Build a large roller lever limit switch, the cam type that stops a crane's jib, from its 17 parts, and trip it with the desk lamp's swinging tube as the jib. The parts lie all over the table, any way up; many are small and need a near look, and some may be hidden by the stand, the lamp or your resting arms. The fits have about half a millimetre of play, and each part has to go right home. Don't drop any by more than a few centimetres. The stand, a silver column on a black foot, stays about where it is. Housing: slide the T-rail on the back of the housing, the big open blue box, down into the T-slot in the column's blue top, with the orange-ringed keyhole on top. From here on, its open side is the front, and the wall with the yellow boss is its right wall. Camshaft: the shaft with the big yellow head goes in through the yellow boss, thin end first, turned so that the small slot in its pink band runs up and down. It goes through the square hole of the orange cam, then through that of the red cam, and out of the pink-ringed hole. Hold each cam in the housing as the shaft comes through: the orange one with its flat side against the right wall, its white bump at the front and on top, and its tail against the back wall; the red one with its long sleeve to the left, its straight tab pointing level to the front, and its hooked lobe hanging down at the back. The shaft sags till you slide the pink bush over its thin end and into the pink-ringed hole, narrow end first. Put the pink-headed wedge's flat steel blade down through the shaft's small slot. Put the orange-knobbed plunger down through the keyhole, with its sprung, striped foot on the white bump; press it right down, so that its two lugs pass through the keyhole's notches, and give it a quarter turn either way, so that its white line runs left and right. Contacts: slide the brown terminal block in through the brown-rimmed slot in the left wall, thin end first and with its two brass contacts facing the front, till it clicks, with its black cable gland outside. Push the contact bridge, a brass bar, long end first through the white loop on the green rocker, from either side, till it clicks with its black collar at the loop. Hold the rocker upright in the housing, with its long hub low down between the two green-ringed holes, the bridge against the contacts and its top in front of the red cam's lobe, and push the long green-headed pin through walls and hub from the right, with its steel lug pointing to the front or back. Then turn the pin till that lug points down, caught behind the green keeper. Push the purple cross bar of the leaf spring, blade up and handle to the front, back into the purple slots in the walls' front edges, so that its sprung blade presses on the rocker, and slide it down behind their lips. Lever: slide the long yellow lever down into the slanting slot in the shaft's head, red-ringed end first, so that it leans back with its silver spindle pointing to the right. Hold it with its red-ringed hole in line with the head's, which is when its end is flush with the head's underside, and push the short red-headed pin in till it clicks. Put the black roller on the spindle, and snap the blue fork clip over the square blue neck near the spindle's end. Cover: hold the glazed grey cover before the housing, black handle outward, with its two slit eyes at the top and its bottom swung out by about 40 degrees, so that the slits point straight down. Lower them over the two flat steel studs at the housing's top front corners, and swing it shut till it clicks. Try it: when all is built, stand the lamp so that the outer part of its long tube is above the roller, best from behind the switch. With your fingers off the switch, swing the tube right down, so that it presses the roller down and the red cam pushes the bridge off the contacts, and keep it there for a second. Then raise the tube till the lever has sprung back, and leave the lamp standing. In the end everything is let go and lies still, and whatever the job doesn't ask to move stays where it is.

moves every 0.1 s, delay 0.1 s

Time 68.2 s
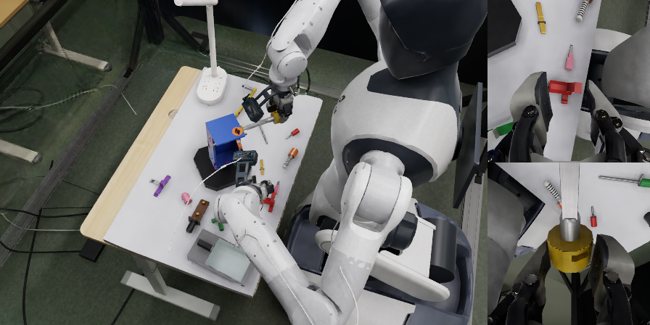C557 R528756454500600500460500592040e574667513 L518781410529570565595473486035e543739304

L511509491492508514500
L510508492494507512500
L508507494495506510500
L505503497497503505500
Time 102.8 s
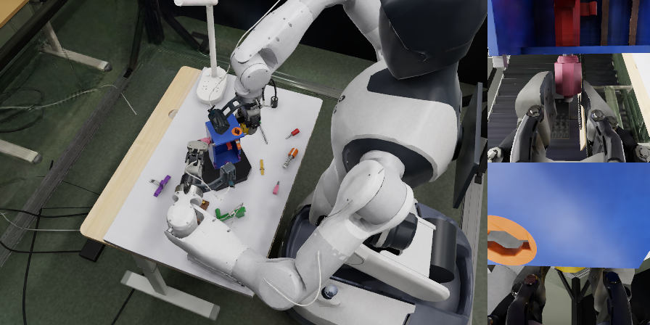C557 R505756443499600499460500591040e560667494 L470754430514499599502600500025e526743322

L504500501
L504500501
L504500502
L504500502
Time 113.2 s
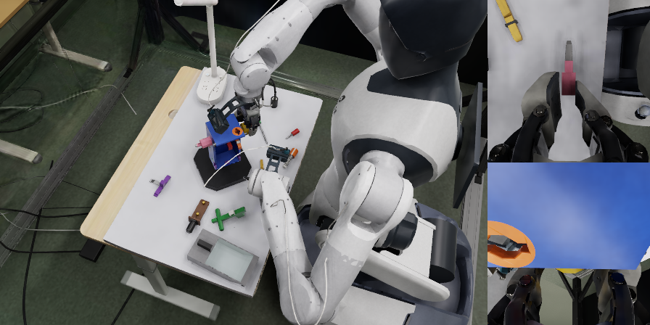C557 R505756443499600499460500592051e560667494 L528801421515585551595501470013e540746313

R499482499 L498492510515501509490
R498481499 L499493509515501508490
R504487504492499503474 L499492510516501508490
R511494508485498505474 L498493509515500508490
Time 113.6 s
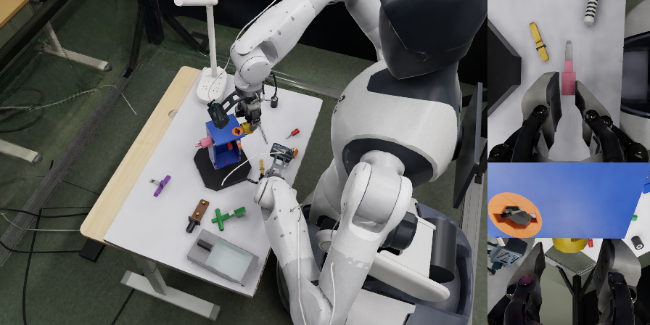C557 R505750444499600497460502592047e563665496 L525797426505572569593521471013e545744308

R516502510483499505483 L498493509515500508490
R517507507482499505500 L498493510515501508490
R517511506482499505500 L497494509515501508490
R517516507482500505500 L498494509515500508490
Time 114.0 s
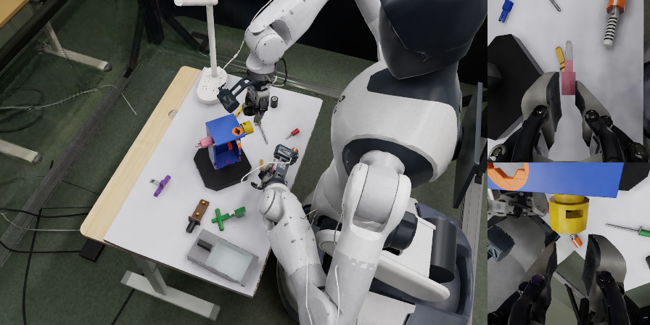C557 R510750447490596474458520589026e573669513 L523792431497554584589540478013e549743304

R517519506482500505500 L498495509515500508490
R518521506483500505500 L499495510515501508490
R519523505483500505500 L498495511515501508490
R519525504482501505500e533544531 L498495511515501508490
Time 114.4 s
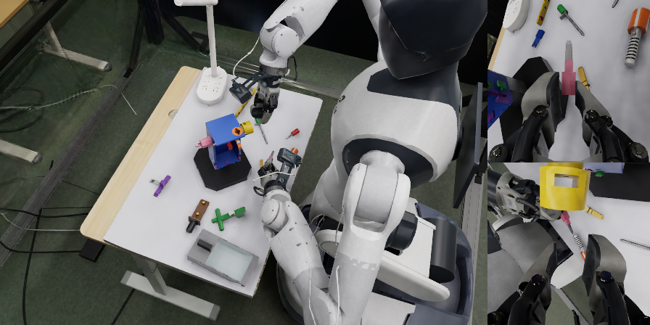C557 R515757450482585451455537581026e585680529 L521788435492533594582555488013e552744305

R519528504483501505500e533546527 L498495511515500507490
R518528502484501505500 L498496509513500506490
R514521500489501503500 L500498506509501504490
R511519499493501501500 L501501503504500502490
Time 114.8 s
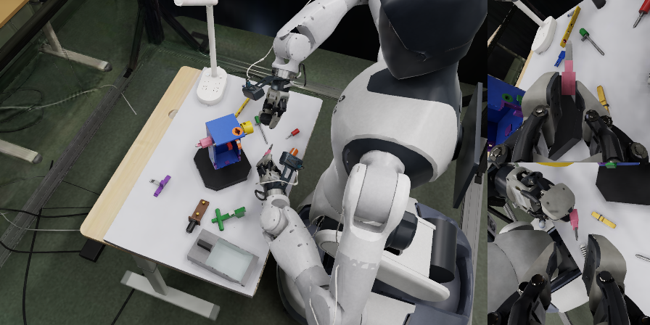C557 R521766451474571434452550572026e596695538 L520785439490513599576565500013e554749308

R507516498494501502500 L501501502e505504503
R506516499495501501500 L502501501
R505513499496501501500
R504510499497500501500
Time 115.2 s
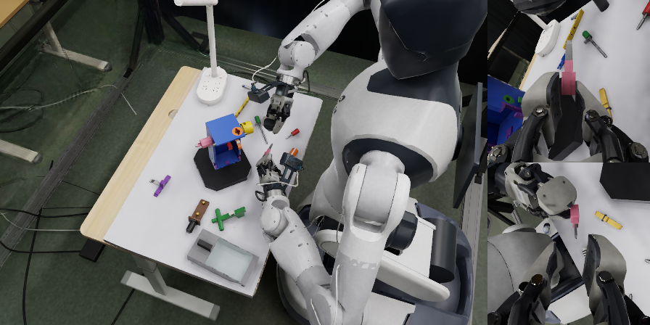C557 R524773451471564429451554569026e600701540 L520785439489510599575566501013e555750309

R504509499498500501500
R503508500498500501500
R503507500498500501500
R502507500498501500500
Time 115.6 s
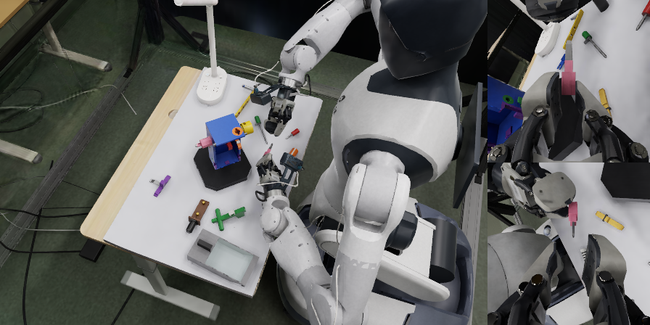C557 R525776451470562427450555567026e601703540 L520786439489510599575566501013e555750309

R502507500498501500500
R501505500
R501502500
Re502505501
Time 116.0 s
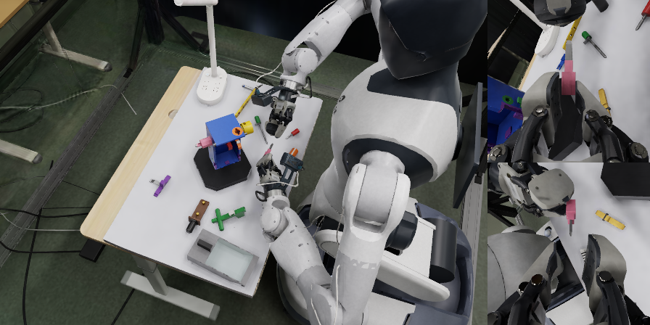C557 R525777451469561427451556567026e601704540 L520786439489510599575566501013e555750309

hold
hold
hold
hold
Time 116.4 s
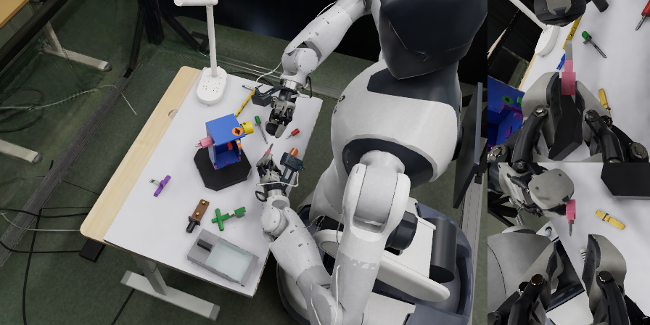C557 R525777451469561427451556567026e601705540 L520786439489510599575566501013e555750309

R497505495500500501493
R495508491500500501493
R497508491500499500495
R497506493
R496505494
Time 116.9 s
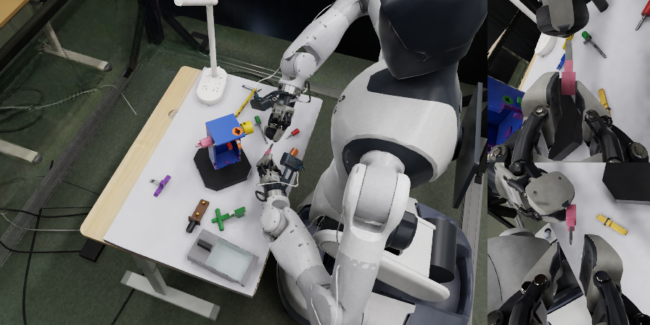C557 R524780448469560426450556566020e598706540 L520786439489510599575566501013e555750309

R497505494
R498504496
R498504496
R497504495
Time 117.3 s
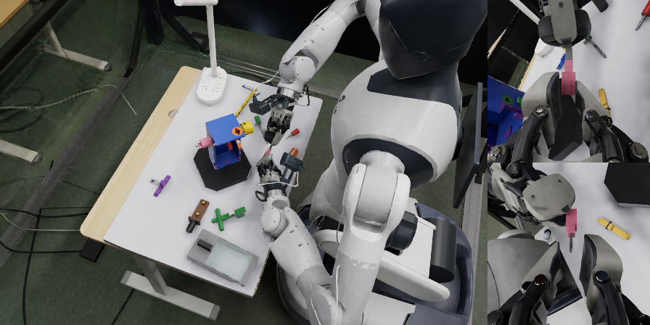C557 R523782446469560426450556566019e595706539 L520786439489510599575566501013e555750309

R497503496
R498502498
R498502499
R499501499
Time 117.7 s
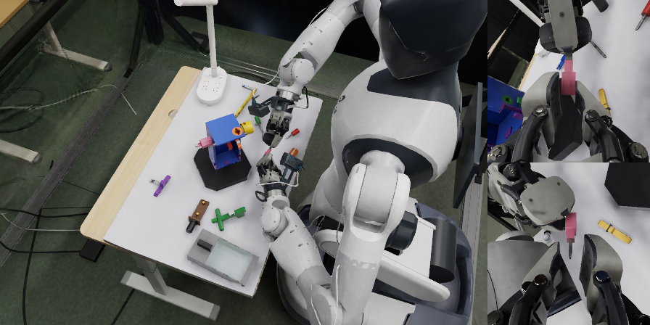C557 R523782445470560426450556566019e593706538 L520786439489510599575566501013e555750309

hold
R499500500500500500480
R499500500500500500480
R499500499500500500491
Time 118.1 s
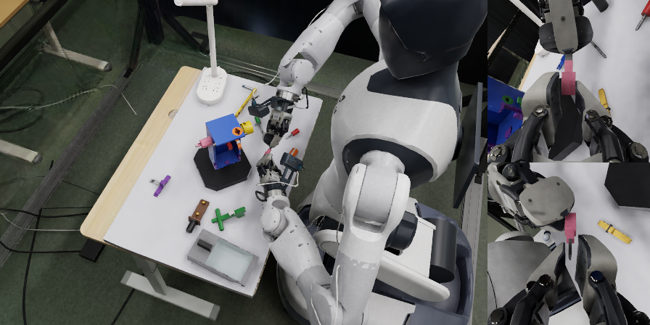C557 R523783445470560426450556566006e593706538 L520786439489510599575566501013e555750309

hold
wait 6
L500500500500501500514
L500500500500501500512
L500500500500500500510
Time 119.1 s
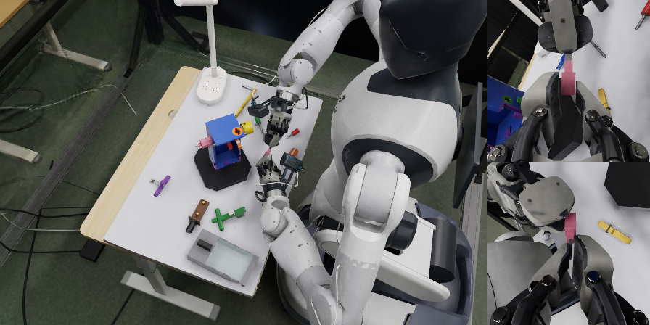C557 R523783444470560426450556566002e592706538 L520786439490510599575566501018e555750309

hold
hold
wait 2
L501499493
L502499486
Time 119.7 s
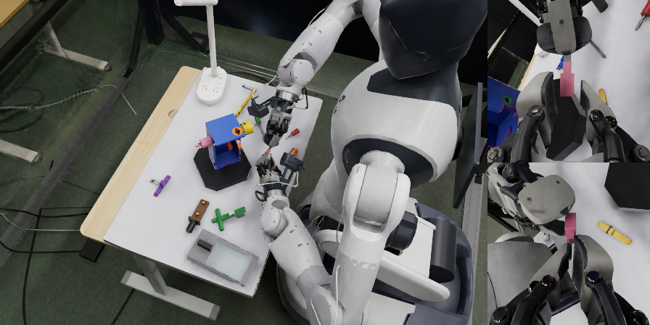C557 R522783444469560426450556566002e592706538 L520785439490510599575566501023e555750309

L500499488
L500499490
L500498490
L500500489
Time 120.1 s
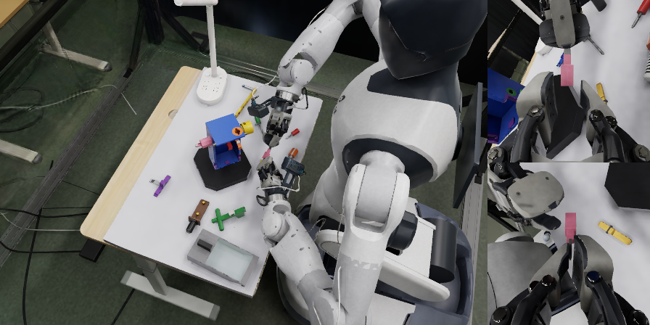C557 R523783444470560426450556566002e592706538 L521785435490510599575566501023e556747306

L500499491
L500499492
L500499493
L499499492
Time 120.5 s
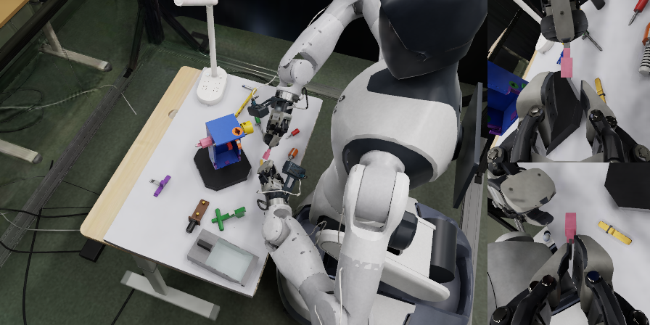C557 R523783444470560426450556566002e592706538 L521785432490510599575566501023e556745303

L499499493
L499500496
hold
hold
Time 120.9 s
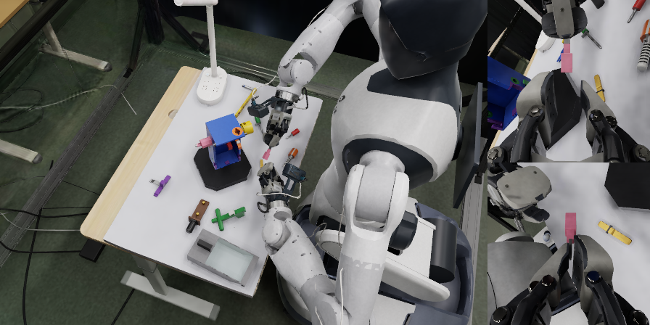C557 R523783444470560426450556566002e593706538 L521785430490510599575566501023e556743302

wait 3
R501486496499500502498 L499500499500500500513
R501471491498500504498 L500500499500500500513
R500462488497500506498 L500500499500500500508
R497461492497500507498
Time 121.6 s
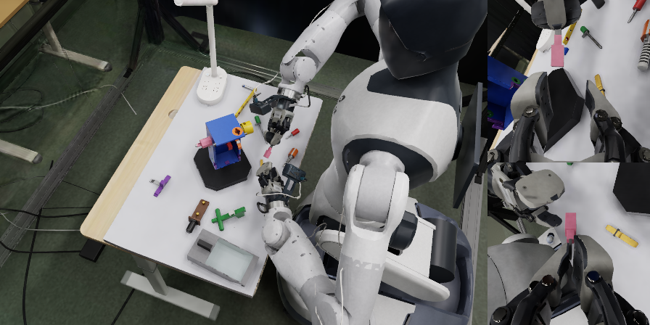C557 R523776442468558425448555565002e595705539 L521785430490510599575566501035e556743302

R494461495497500508498
R492461497497500508498e514502503
R491461499497500508498e514504503
R489462502496500509498
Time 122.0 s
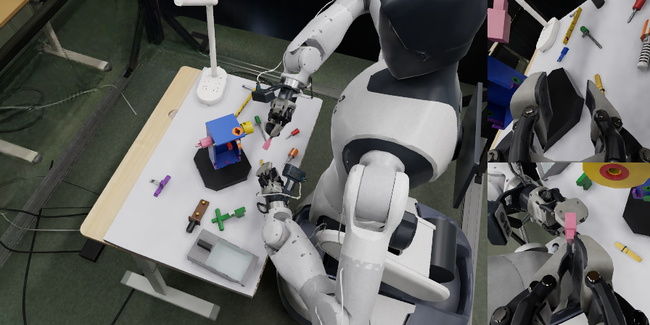C557 R522761440463551423442553563002e600704540 L521785429490510599575566501035e556743302

R488463503496500509498
R482457507495500511498 L491482489501504504500
R476451511494500514498 L483464478502508507500
R466452515493500516498 L473455477502511511500
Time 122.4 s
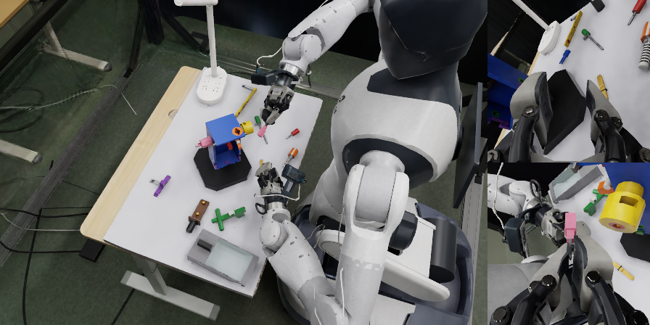C557 R515743442456538419434547558002e603704541 L519778425495508600573568498035e553738300

R461456515493500516498 L471455481502512513500
R461470509494501514498e483507498 L472461486502510512500
R464480503494501512498e479510497 L474468489501508510500
R467485499494499511498 L476471492501508508500
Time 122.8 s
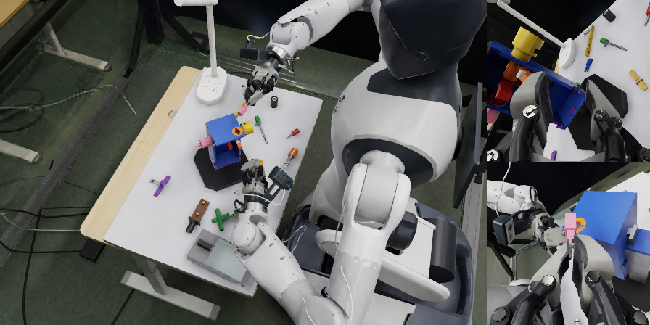C557 R501729446450521416425538554002e599704540 L509762419510505599561579490035e546729297

R479491500497500506498 L483481495501505506500
R479498494497500505498 L483481497501504506500
R473501486496500507498 L481477497500507507500
R469504482496500508498 L474470496500508509500
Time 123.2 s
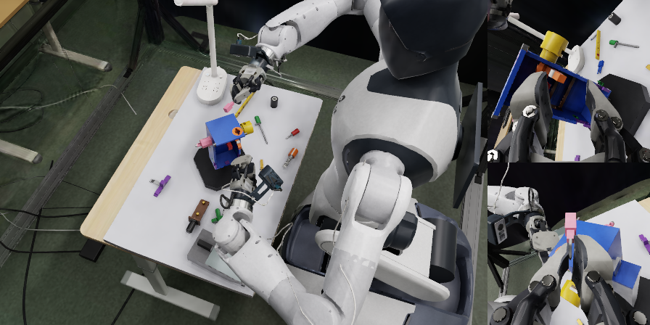C557 R491727443449511415421532552002e591706538 L503754417519506598553583485035e541728298

R481503489498500504498 L482481499501504506500
R493501496 L482481501501504506500
R498498500e499505500 L481477503500507507500
Re500505500 L474469504500507509500
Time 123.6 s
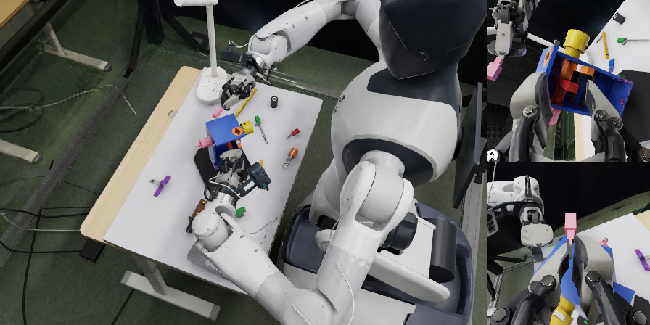C557 R487728440449508414419530551002e585707535 L497746416525507596545587482035e536728301

R498499500 L483481503501504505500
R498500501 L484481506501504505500
L482479509499506507500
L479472510500506508500
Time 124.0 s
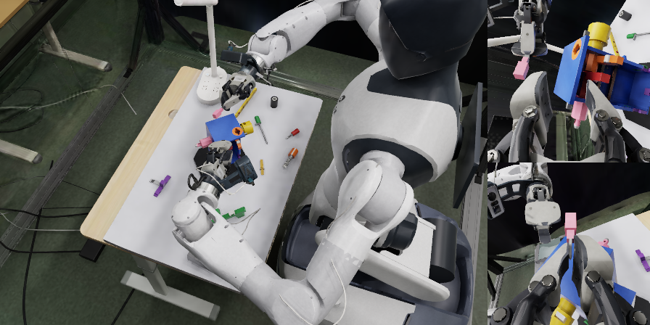C557 R487728440449508414419530551002e585708535 L488737418533511594534591478035e528729308

L485480507501504505500
L489487510500503504500
L491491513499503504500
L492490514500503504500
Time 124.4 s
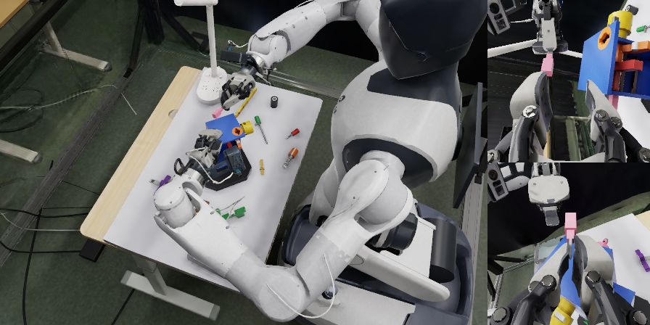C557 R486728440449508414419530551002e585709535 L484731421537513592527593476035e522729314

L493492511500502503500
L495494509
L496496507500502501500
L497497506
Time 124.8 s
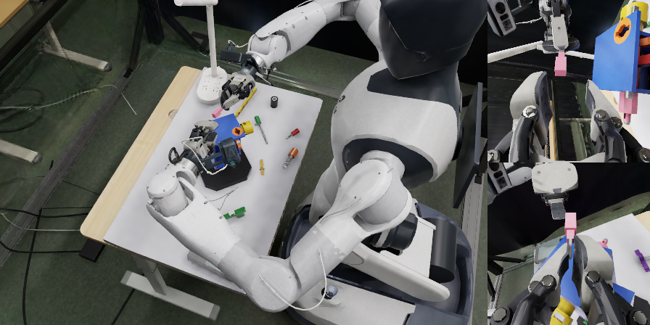C557 R486728440449508414419530551002e585709535 L481728425539514591523594476035e518728318

L497497506500501502500
L497497506
L497497506500502502500
L498498505e494492504
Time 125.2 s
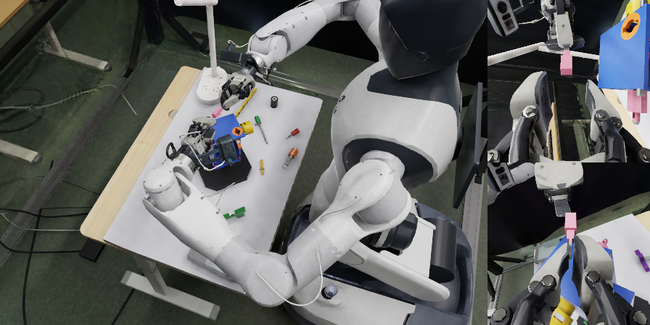C557 R486728440449508414419530551002e585709535 L480726426540515590520595476035e516727321

L499499503e496493501
hold
hold
hold
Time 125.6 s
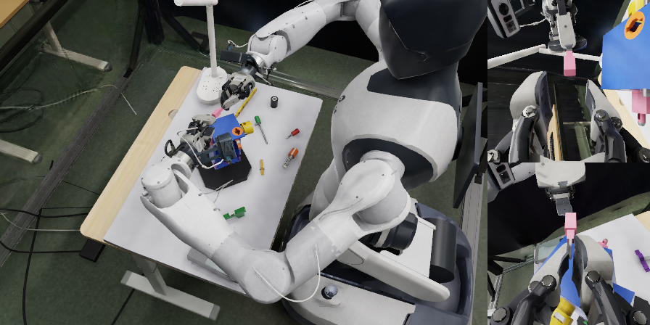C557 R486728440449508414419530551002e585709535 L480726427541515590520595475035e514726322

hold
L502502507499500499495
L504503511500500499495
L506502511
L506502509
L505502508
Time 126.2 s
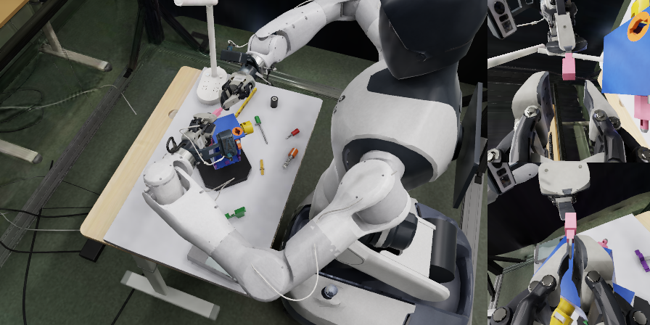C557 R486728440449508414419530551002e585709535 L480727431541515590520595475031e514727323

L506502508
L504501506
L504501506
L504501507
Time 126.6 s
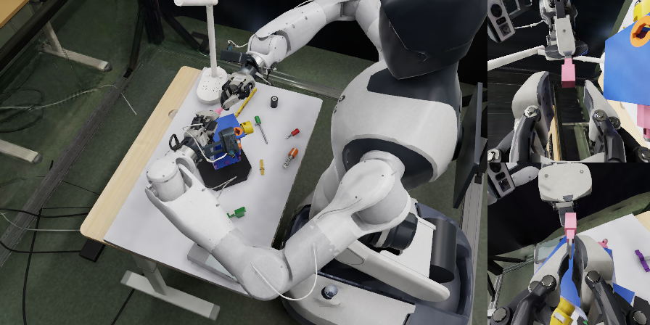C557 R486728440449508414419530551002e585709535 L482727433541515590520595475031e514727324

L505501507e498497500
L504501505e499496499
L502501503
L501500502
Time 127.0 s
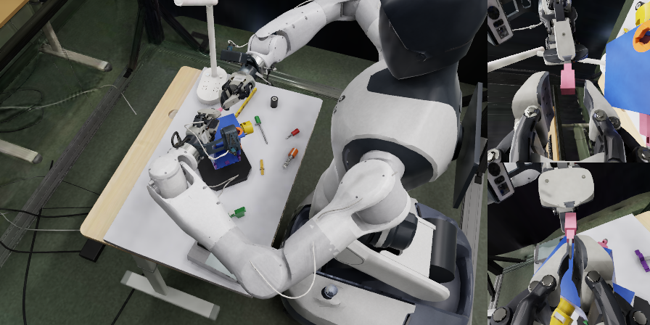C557 R486728440449508414419530551002e585709535 L483728435541515590520595475031e514727324

hold
L501499501500500500469
L501499501500500500469
L502499501500500500481
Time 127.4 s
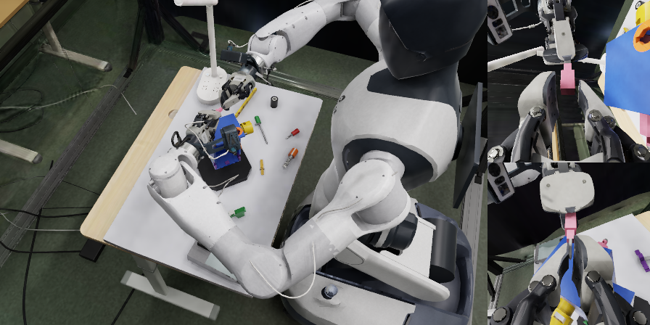C557 R486728440449508414419530551002e585709535 L483728435541515590520595475017e513727324

L501500500500500500488
L501499500500500500488
L501499500500500500488
L502500500
hold
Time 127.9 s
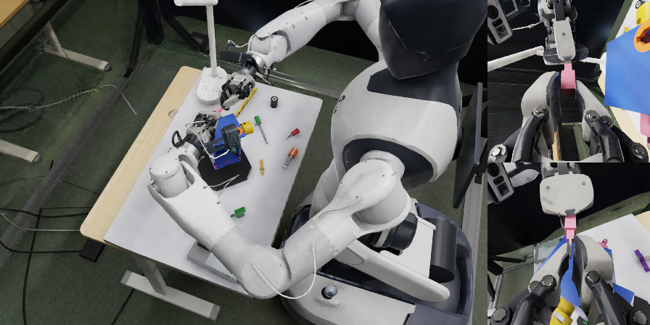C557 R486728440449508414419530551002e585709535 L483727435540515590520595475013e514727324

hold
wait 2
R500500500500500500514
R500500500500500500512
R500500500500500500509
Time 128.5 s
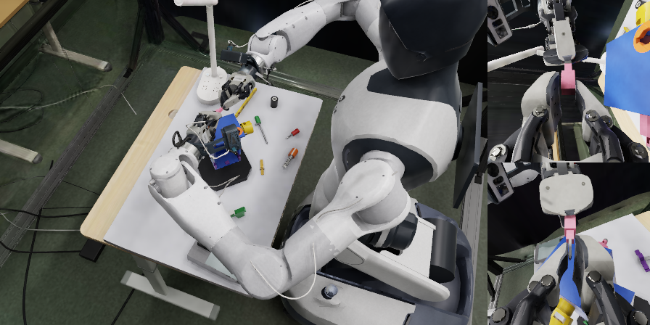C557 R486728440449508414419530551008e585709535 L483727435540515590520595475013e514727324

hold
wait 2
R504499506
R507499512
R506499511
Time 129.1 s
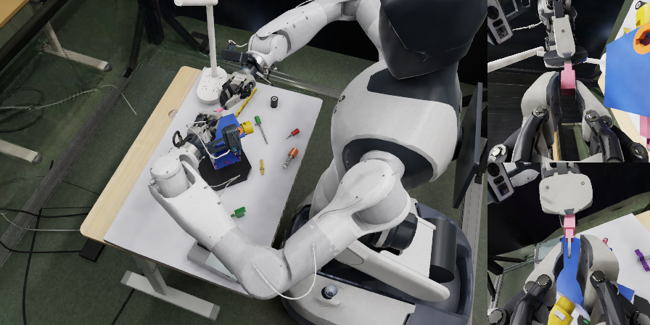C557 R487728442449508414419530551013e586709536 L483727435541515590520595475013e514727323

R505500509
R506500508
R506500509
R505500507
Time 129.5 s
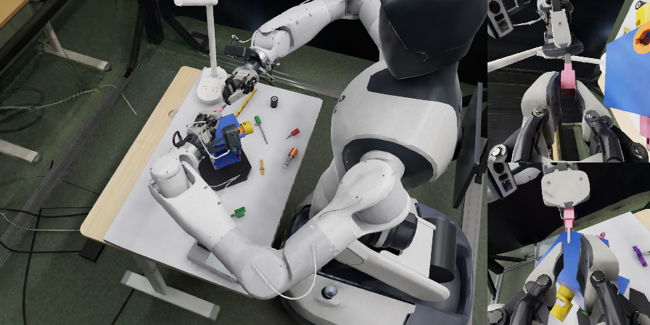C557 R489727445449508415420530551013e589709537 L483727435541515590520595475013e514727323

R505500507
R505500507
R505500507
R503500505
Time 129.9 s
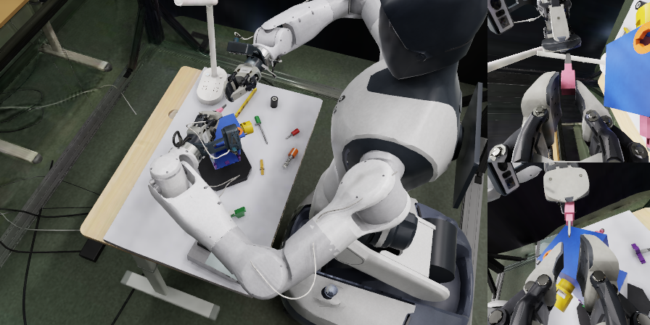C557 R491727448449508415420530551013e592709538 L483727435541515590520595475013e514727324

R502500502
hold
hold
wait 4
R500500500500500500540 L490491500499504507490
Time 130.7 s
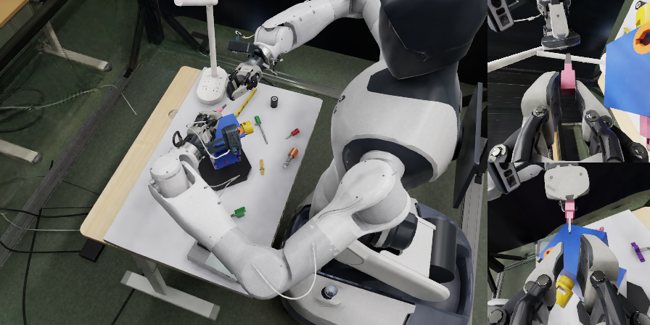C557 R491727449449508415419530551013e593709538 L483727435541515590520595475013e512725325

R500500500500500500540 L481483500498507515490
R500500500500500500540 L477481501498506520490
R500500500500500500525 L481488500497505520490
R500500500500500500514 L485494499496504519490
